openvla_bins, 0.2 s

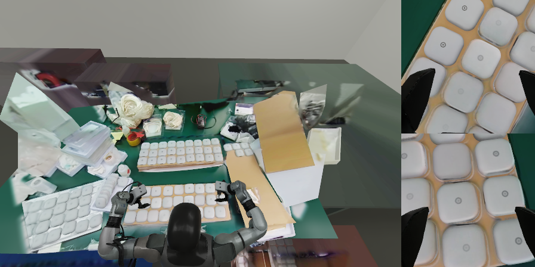R 97 361 918, -65 44 62, 12 -75 65, 81. L -313 373 872, 49 33 80, 49 66 -57, 81. Camera 1029, 1 -65 -76

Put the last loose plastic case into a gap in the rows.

128 128 128 128 128 128 255 128 128 128 128 128 128 254
